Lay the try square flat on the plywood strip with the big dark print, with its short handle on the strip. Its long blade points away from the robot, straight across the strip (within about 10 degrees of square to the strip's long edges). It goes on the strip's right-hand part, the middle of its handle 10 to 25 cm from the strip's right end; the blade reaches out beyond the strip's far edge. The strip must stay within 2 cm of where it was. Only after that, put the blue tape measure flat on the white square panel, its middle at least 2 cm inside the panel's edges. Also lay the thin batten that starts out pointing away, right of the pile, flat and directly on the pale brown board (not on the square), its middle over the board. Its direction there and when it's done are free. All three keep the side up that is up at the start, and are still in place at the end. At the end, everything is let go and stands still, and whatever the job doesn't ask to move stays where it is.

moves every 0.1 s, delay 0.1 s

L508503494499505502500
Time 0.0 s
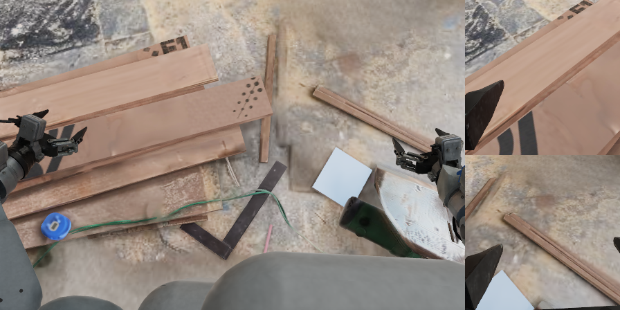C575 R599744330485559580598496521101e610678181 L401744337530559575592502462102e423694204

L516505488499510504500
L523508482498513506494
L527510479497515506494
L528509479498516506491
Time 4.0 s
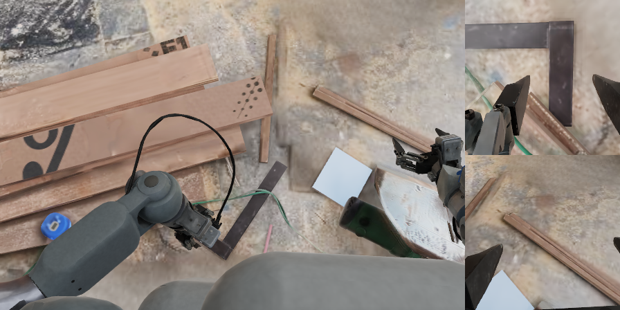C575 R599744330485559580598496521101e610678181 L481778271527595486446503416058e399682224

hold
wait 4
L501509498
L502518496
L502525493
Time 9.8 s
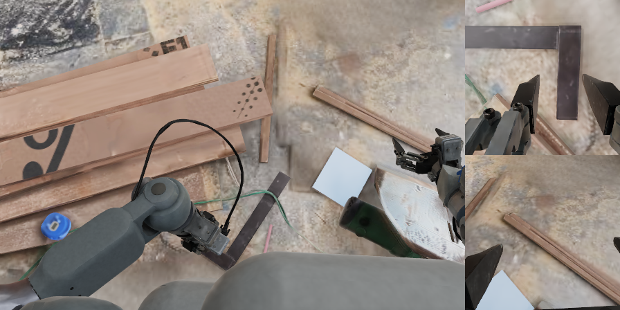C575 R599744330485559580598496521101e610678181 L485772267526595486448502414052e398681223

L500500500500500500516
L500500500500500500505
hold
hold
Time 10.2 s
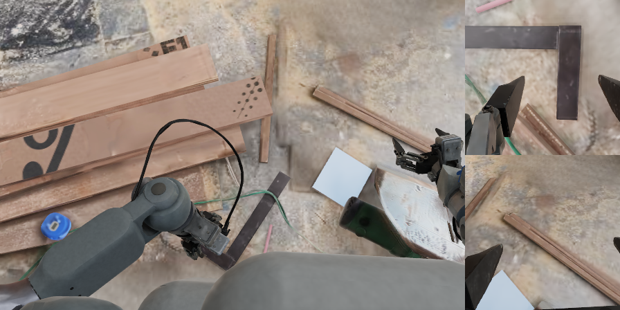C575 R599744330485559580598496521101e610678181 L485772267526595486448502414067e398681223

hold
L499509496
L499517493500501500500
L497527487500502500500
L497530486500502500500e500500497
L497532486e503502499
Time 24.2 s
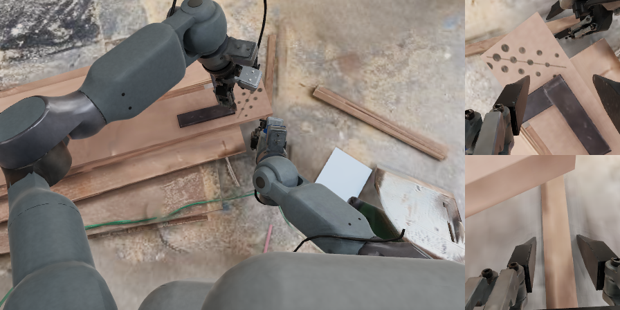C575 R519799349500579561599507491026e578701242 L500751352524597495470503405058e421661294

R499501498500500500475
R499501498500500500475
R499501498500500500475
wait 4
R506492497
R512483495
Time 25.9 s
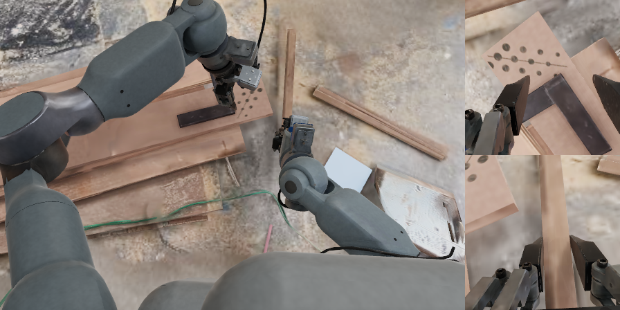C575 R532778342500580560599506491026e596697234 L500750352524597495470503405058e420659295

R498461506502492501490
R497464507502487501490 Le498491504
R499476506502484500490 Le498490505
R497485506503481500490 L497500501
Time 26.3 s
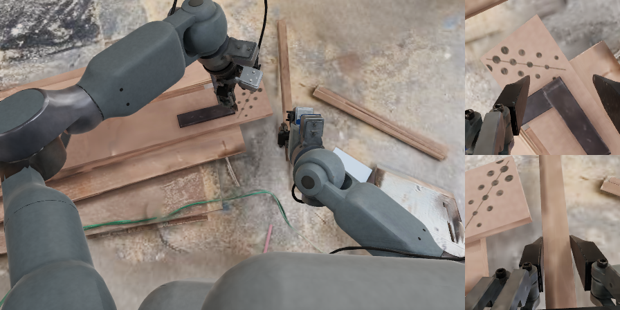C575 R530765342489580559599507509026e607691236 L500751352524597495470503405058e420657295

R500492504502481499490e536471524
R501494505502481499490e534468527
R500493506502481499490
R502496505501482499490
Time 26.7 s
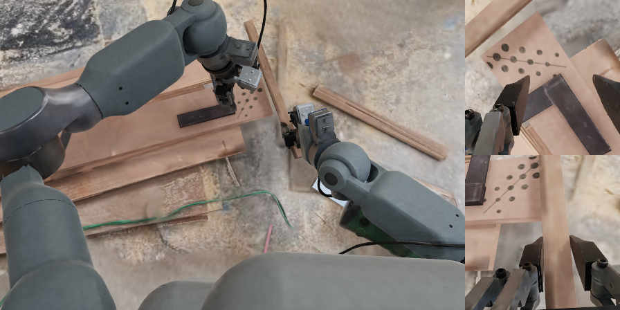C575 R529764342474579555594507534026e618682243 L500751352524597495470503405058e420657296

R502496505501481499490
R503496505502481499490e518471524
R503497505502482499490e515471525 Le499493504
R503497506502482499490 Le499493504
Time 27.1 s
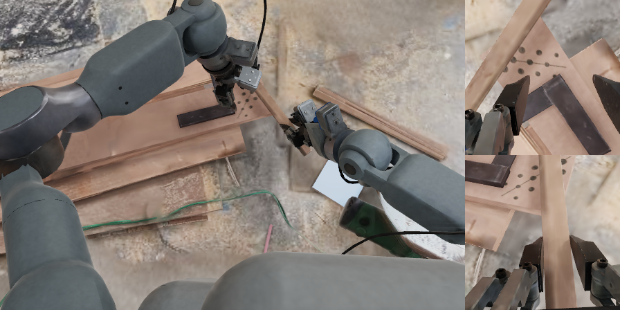C575 R529764341460579546580506559026e625672250 L500751351525597495470503405058e420656296

R502496506501482499490
R503497506501482499490
R503496507502482499490
R504497507502482499490
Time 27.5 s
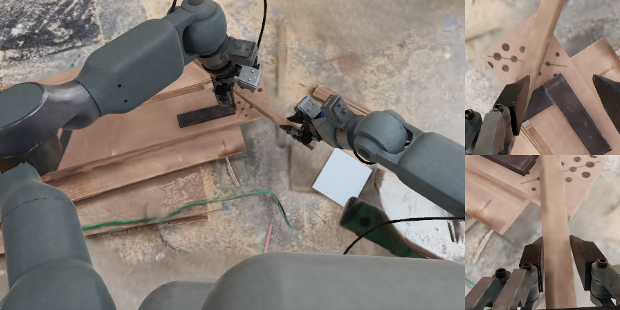C575 R528764340448579532558505581026e627664259 L500750352524597495470503405058e419655297

R503497507502482499490
R501497507501482499490
R500496506501486500490 L504505500
R502496507502490500490 L509511498
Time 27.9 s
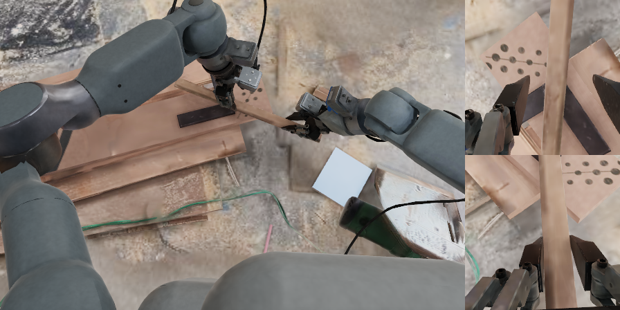C575 R529764340442579520538505593026e626661265 L500751352525597495470503405058e420655297

R501498504501494500490 L510516496
R499497505 L506518495
R499496504 L503516497
R499495504 L503513497
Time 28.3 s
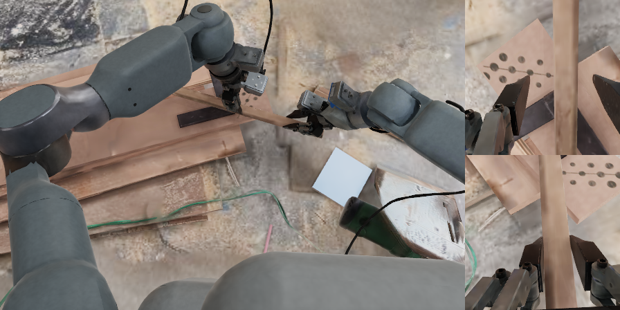C575 R529764340441579516531504595026e625659268 L504756351525597496470503405058e423657297

R499495504 L502509498
R499495504 L501508498
R499497502 L501509499
R499498501 L501510498
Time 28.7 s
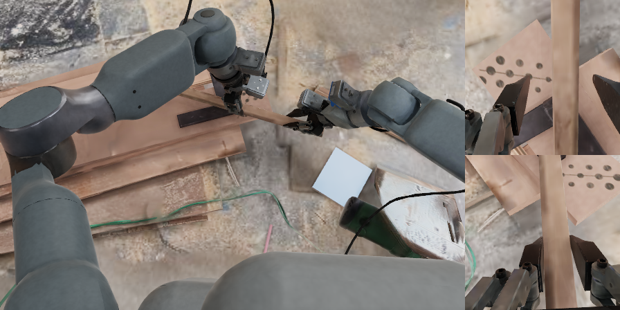C575 R529764341441579516531504595026e625659268 L505759351525597496470503405058e424659297

R499498501 L501510498
R499498501 L500509498
L500506498
L500504498
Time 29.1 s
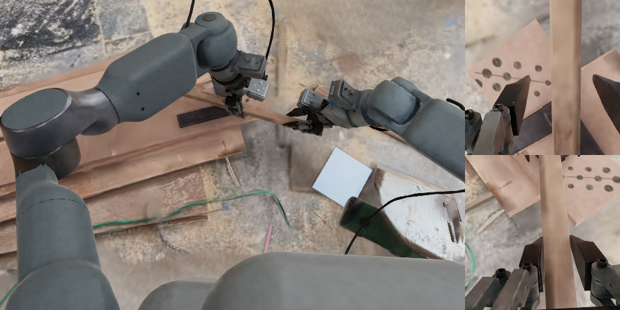C575 R529763341441579516531504595026e625659268 L505762350525597495470503405058e425660297

L500502499
L500502499
hold
hold
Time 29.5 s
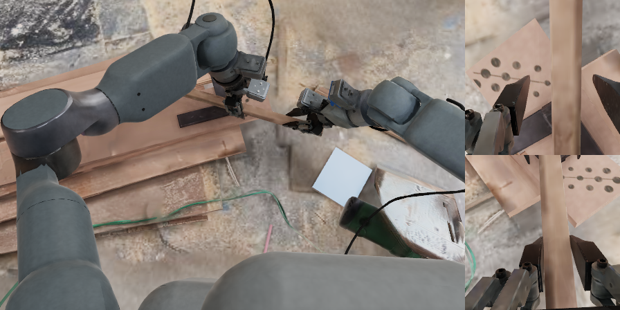C575 R529763341441579516531504595026e625659268 L505762350525597495470503405058e425660297

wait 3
L499500498500500500460
L499500497500500500460
L499500497500500500460
L500500499500500500471
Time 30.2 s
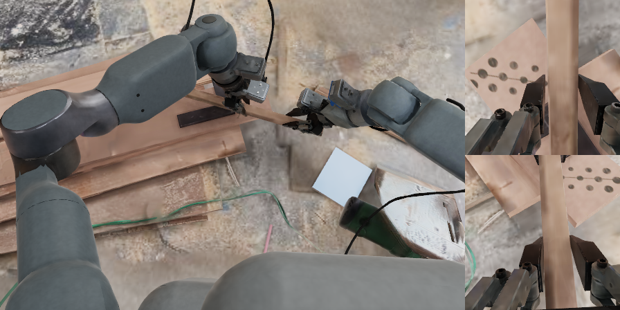C575 R529763341441579516531504595026e625659268 L505762349524597495470503405028e425660296

R501501500500500500525 L500500500500500500475
R501501500500500500525 L500500500500500500475
R500501500500500500521 L500500500500500500475
R501501500500500500507
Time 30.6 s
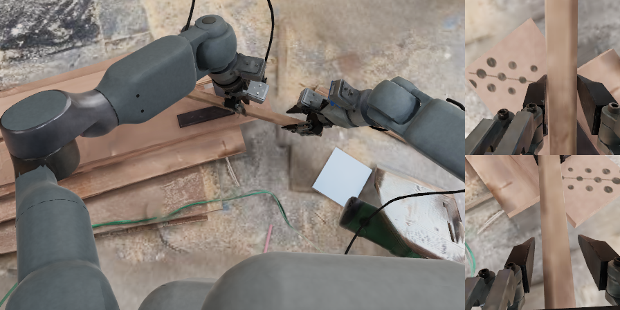C575 R529763341441579516531503595046e625659268 L505763349524597495470503405026e425660296

hold
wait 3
R508493497500501500506 L491499504
R516486495500501500506 L482499509
R522481494500503500509 L471500512500498500490
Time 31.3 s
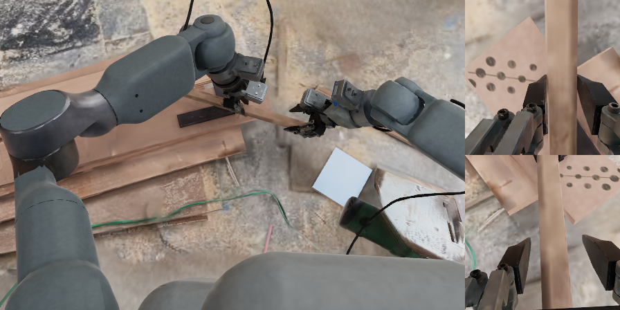C575 R532762341441579517531503595053e627658266 L503763350525597495469503405026e424660296

R524480493501504501506 L468499512500496500490
R528484493502506501500 L466499510500494500490
R529490491501508502500 L468499509500493500490
R529493490501509502500 L468500508500492500490
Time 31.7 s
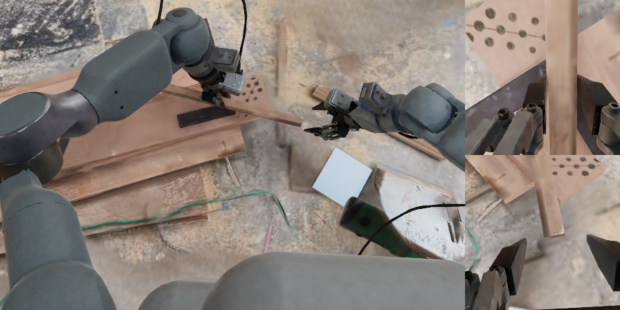C575 R545755338442578524540502591059e636651256 L488763355525597497476503403026e417658293

R531495491502510502500 L469501507500491500490
R530495490502510502500e516491468 L467502507500491500490e485504486
R531495490502510502500e514491469 L467502507500491499490e486505486
R530494491502511503500 L468502507500491499490
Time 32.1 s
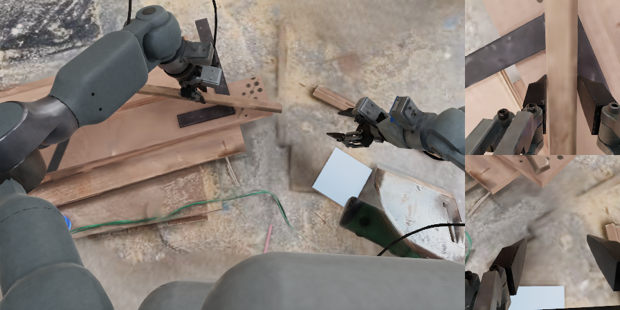C575 R558753336445576534552500585059e642647245 L477763357525597499486503401026e412658290

R531495491501511502500 L467501508500491500490
R531495490501510502500 L468500507500491500490
R531495492502510502500 L467501507500491500490
R532496491502511502500 L467502507500491500490
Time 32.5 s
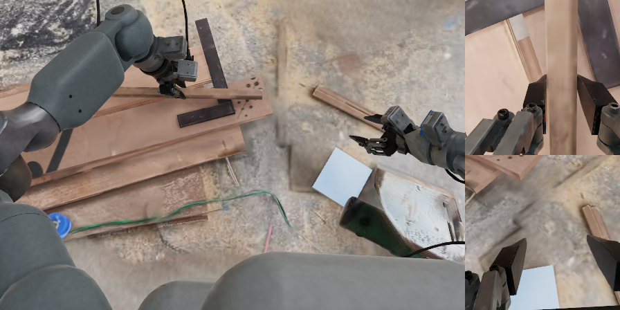C575 R572750333449573545565499576059e646640235 L464763361525597502499503400026e407658286

R531496491502510502500 L467502507500491500490
R532496491501510502500 L466501507500491500490
R532496491501511502500 L466501508500490500490
R532496491502511502500 L466501508500490500490e495504492
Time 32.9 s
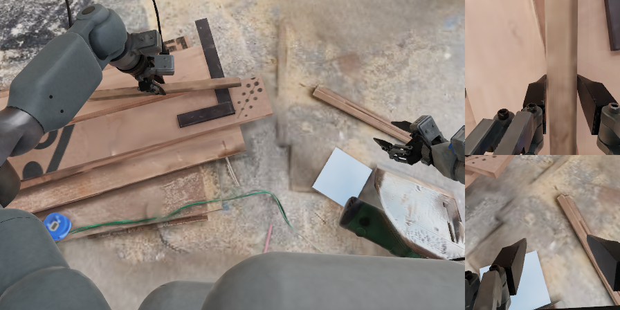C575 R588748330456570557578499562059e649632227 L449764364525597506513503401026e403657283

R531497490501510502500 L466502507500491500490e496505493
R532498490501510501500 L467504506500491500490
R533497491502510501500 L466504507500492500490
R531498490501510502500 L468507507500494500490
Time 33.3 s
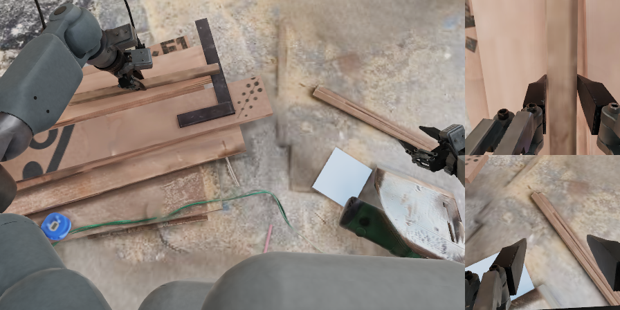C575 R602745327464567565587499550059e650625223 L436765367524597509525503403026e402658281

R528499491500509502500 L471510506500496500490
R520500493500506501500 L481508505
R514500495500504500500 L486507505
R510500496500504500500 L489508505
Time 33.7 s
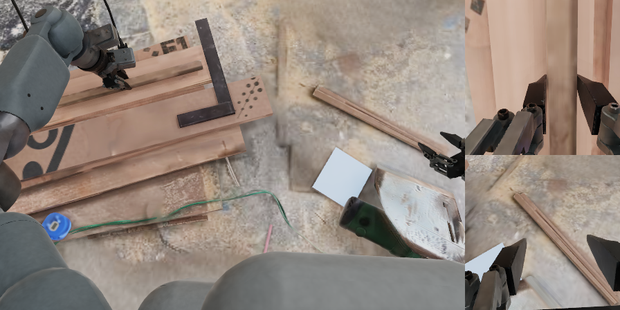C575 R610744325469565569591500542059e650621221 L428769369523597509528503404026e403659282

R509500497500503500500 L490508503
R505501496500502501500 L491507503
R504501497 L492505503
R503502497 L495502502
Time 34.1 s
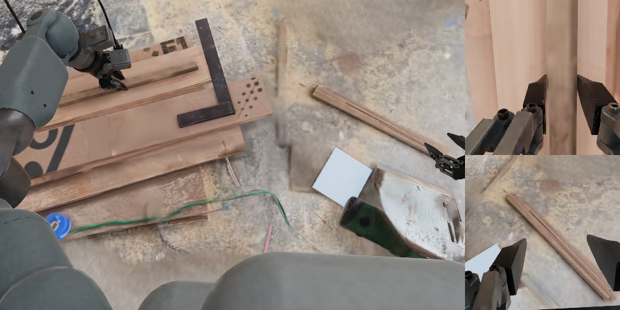C575 R613744325471565570592500538059e650620220 L424773370524597509528503404026e406660284

R502501498 L496503502
R501501499 L497504503
R500502499 L496505502
R500502499 L495505503
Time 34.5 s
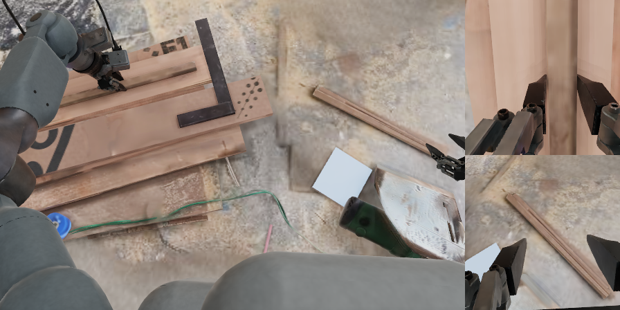C575 R614744324471565570592500538059e650620220 L423774370524597509528503404026e408661285

R500501499 L497503502
L498500502
hold
hold
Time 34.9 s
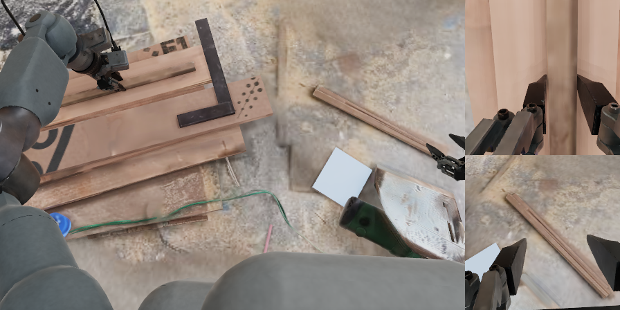C575 R614744324471565570593500538059e650620220 L423775370524597510528503404026e409661285

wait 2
L499500501500499500523
L499500500500499500523
L500500500500499500520
L501500499500500500507
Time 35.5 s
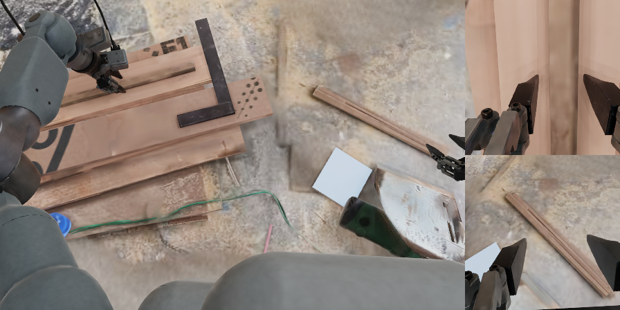C575 R614744324471565570593500538059e650620220 L422775371523597510529503404044e409661285

hold
hold
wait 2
L499490498
L499479497500498500500
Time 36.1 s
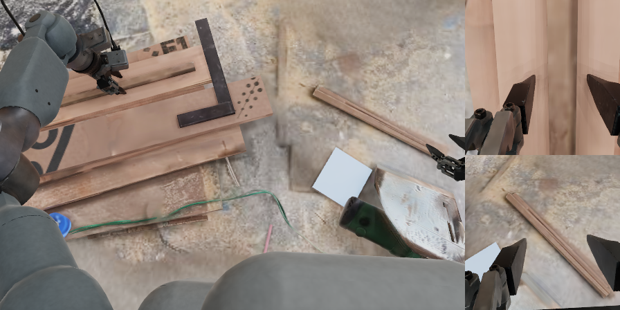C575 R614744324471565570593500538059e650620220 L422775370523597510529503404048e407661284

L497474491502495499508
L499474483503493498508
L495483473504490498511
L498488471505488497508
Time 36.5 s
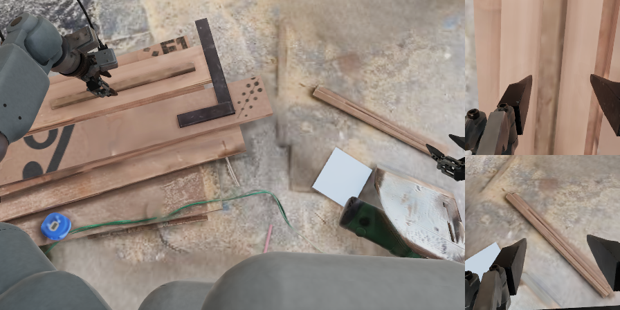C575 R614744324471565570593500538059e650620220 L418765366522596515540505408055e395657273

L496495466504487497508
L495498467504487497505
L494500466504487497506
L493501465504486497505
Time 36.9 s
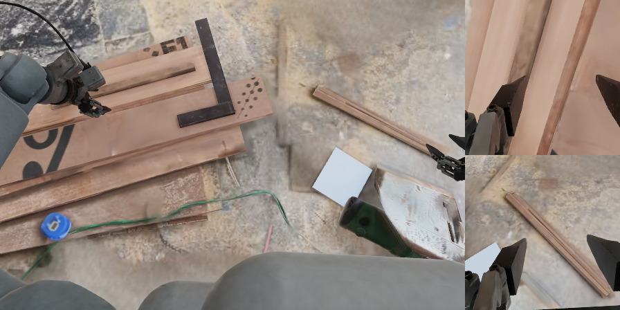C575 R614744324471565570593500538059e650620220 L413763352522593529561510422065e382652252

L493501465504486498507e485487459
L493502464504486498505e487484462
L494501465504486497506
L492502465504486498500
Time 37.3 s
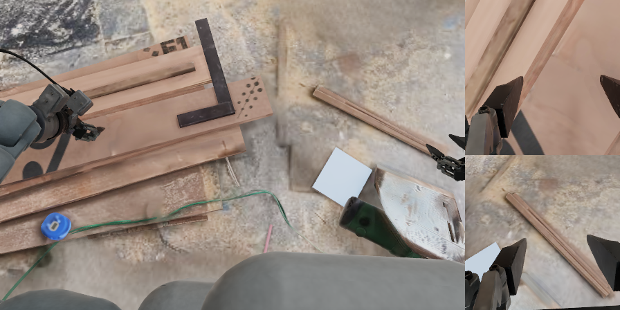C575 R614744324471565570593500538059e650620220 L408763339517590539578512439071e376644238

L492502465504486498506
L492502464504486497505
L491502464504486497506
L492503464503486498500
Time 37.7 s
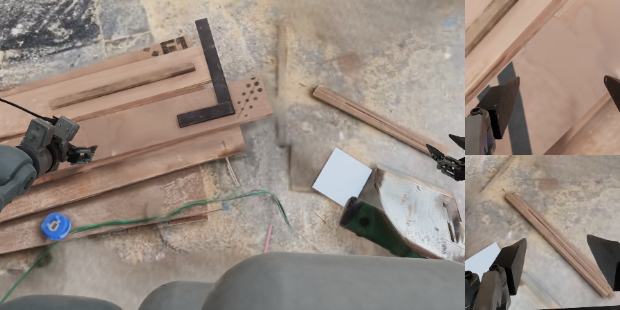C575 R614744324471565570593500538059e650620220 L402763326510586550591513460078e372633231

L492503463503486498506
L493503463504486497505
L491504462503486498506
L491504462503486498505
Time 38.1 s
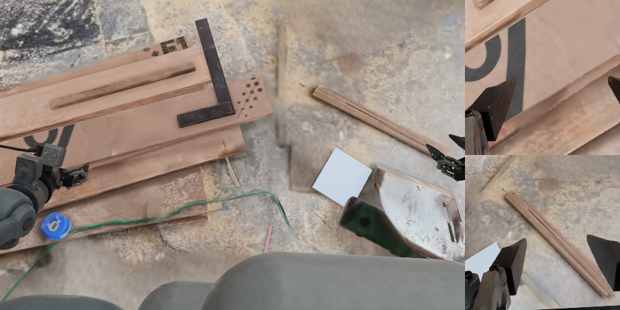C575 R614744324471565570593500538059e650620220 L397763313501583556598512482084e371624231

L492503464504485497506
L491504463503485497505
L491504464503486497506
L490503465503486498505
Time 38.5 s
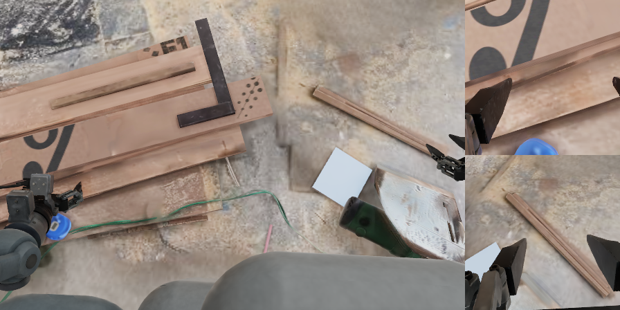C575 R614744324471565570593500538059e650620220 L393764301492579561600508502090e371621231

L490506464503487498505
L492508466503489497500
L494507478501493499500
L493507483500496500500
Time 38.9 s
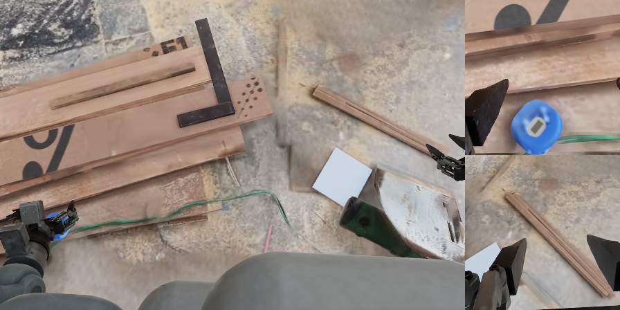C575 R614744324471565570593500538059e650620220 L389766288483577562598505520095e371623230

L493506484502496499500
L492508480501495500500
L494506486500496500500
L496505490
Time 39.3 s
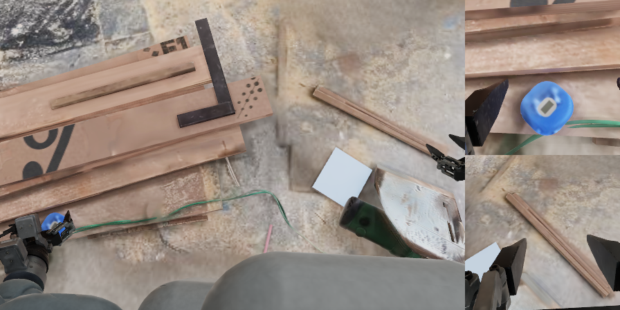C575 R614744324471565570593500538059e650620220 L386768282480576562596504527095e371625228

L496504491501498500500e501505491
L496504491e501505490
L496503493501498500500
L496502495
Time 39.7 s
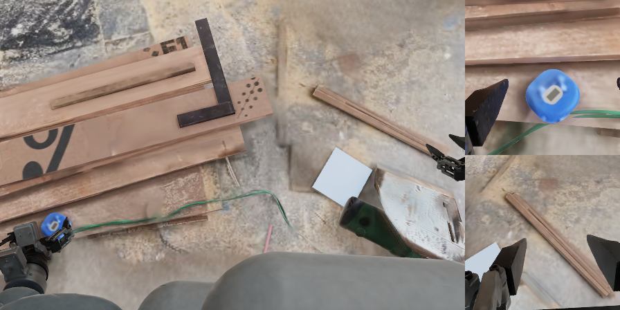C575 R614744324471565570593500538059e650620220 L384770279478575562595503530095e371627225

L497503494501499500500
L496503494500498500500
L498503495
L499501498
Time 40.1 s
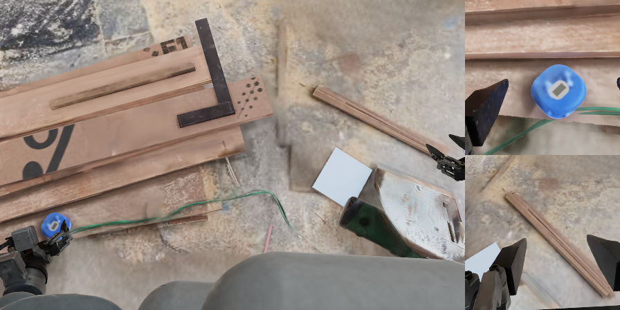C575 R614744324471565570593500538059e650620220 L384770277477575562595503531095e372628224

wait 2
L499509500
L499517501
L499521505
L498520507
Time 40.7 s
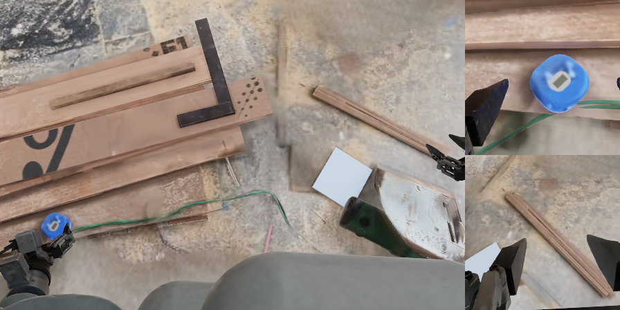C575 R614744324471565570593500538059e650620220 L384777276478576561595503532095e373633220

L497515506
L497512506501501500500e506515483
L498511506e507514482
L495510501
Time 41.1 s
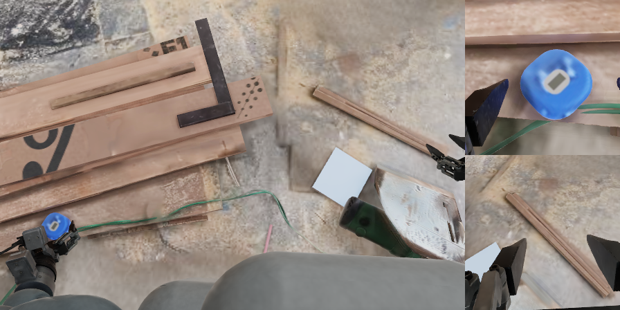C575 R614744324471565570593500538059e650620220 L384782278479576562595502530095e374639216

L496508501
L498506503
L499506504
L499507504e506510488
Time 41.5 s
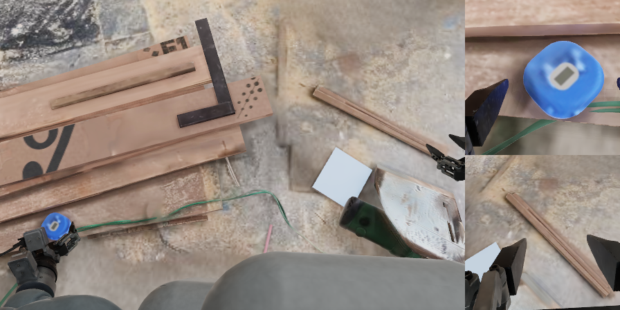C575 R614744324471565570593500538059e650620220 L383785278478576562595502531095e376643212

L499507503e507510487
L497504501
L498501501500500501460
L499500501500500501460
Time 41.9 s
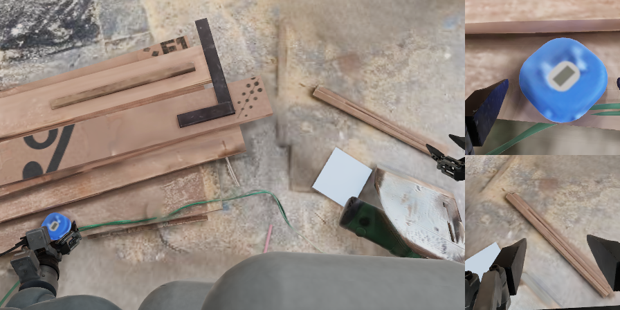C575 R614744324471565570593500538059e650620220 L383788278478575562595502531090e378646209

L500500501501500500460
L501500501501500500460
L500500501500500500460
L500500501500500500460
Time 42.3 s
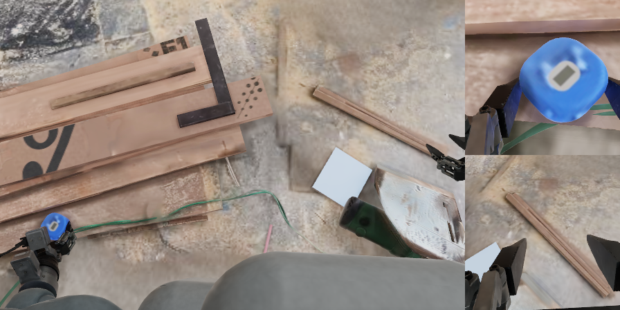C575 R614744324471565570593500538059e650620220 L383788278478575562595503531069e378646209

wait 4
L503490502
L505479502
L513472504501503499490
L519471504500504499490
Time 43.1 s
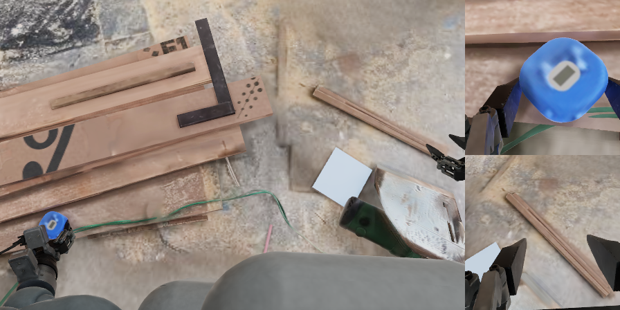C575 R614744324471565570593500538059e650620220 L385781279478575562596503529069e376640211

L525475505500504499490e495481503
L531478507501505499490e497487499
L533483506501506499490
L534487508500508499490
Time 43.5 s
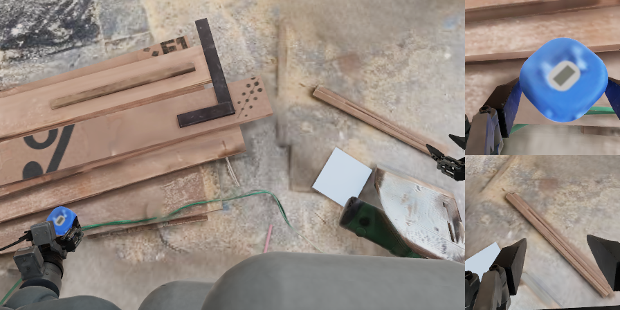C575 R614744324471565570593500538059e650620220 L396772281483575564597503522069e374634214

L535491508500509500490
L535494508501510500490e502505493
L536497509501510499490e504508490
L534499508500510499490
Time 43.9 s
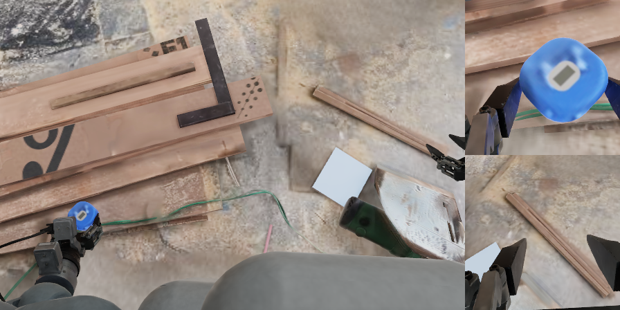C575 R614744324471565570593500538059e650620220 L408770283491575565600503509069e374635213

L534499510501510499490
L535498511501510499490
L535499509500511499490
L536498510501511499490
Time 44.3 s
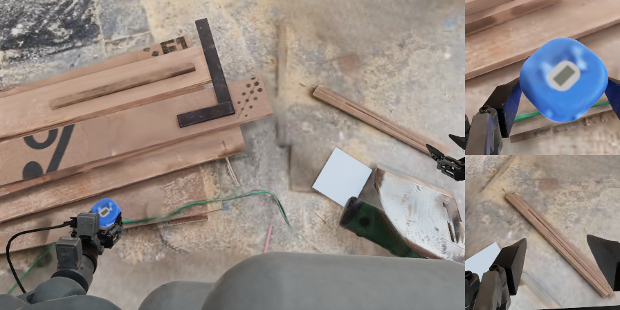C575 R614744324471565570593500538059e650620220 L424771286504576565600503491069e375639211

L535499510501510500490e505514494
L536499509501510499490
L535498511501511499490
L534499511501511499490
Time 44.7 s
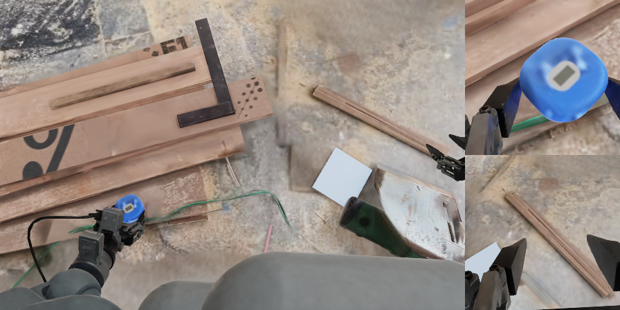C575 R614744324471565570593500538059e650620220 L438771289514576564597503475069e377645210

L535499511501510499490
L535499510501510500490
L536498510501511499490
L536498510501511499490
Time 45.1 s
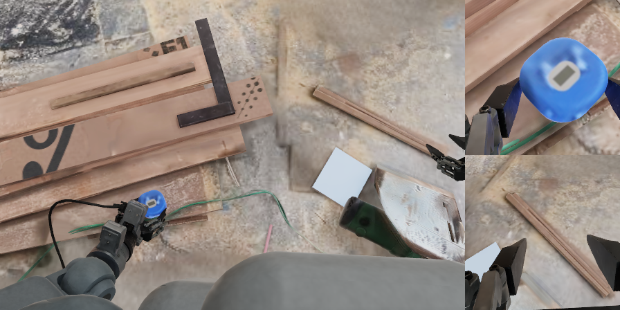C575 R614744324471565570593500538059e650620220 L450772291523576561593503462069e379650210

L535498511501510499490e509518498
L536498510501510499490e510519499
L534497511501510499490
L534498511501511499490
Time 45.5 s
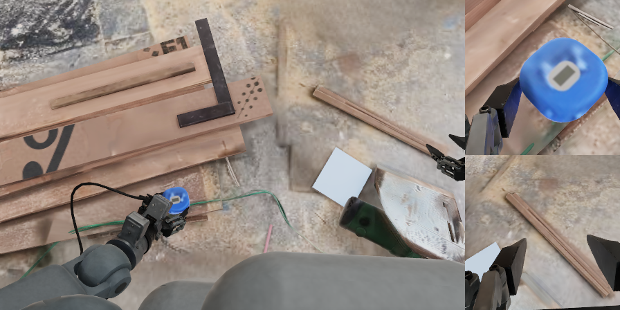C575 R614744324471565570593500538059e650620220 L464772294532576557585502448069e382657211

L534499511501511500490
L534500510501511500490
L534499510501511499490
L533499510501510499490
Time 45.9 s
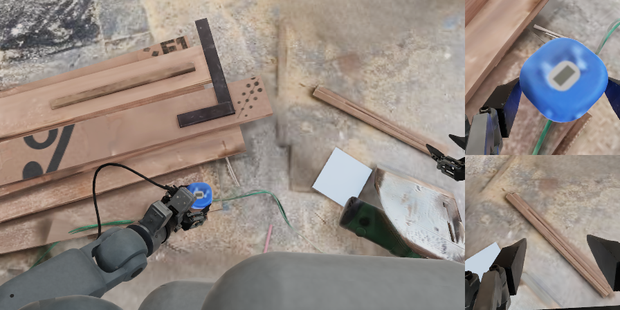C575 R614744324471565570593500538059e650620220 L479773296542575551575502434069e386665215

L533499510501510500490e514521509
L534500510501511500490e515521510
L534500511501510499490
L533500511501510500490
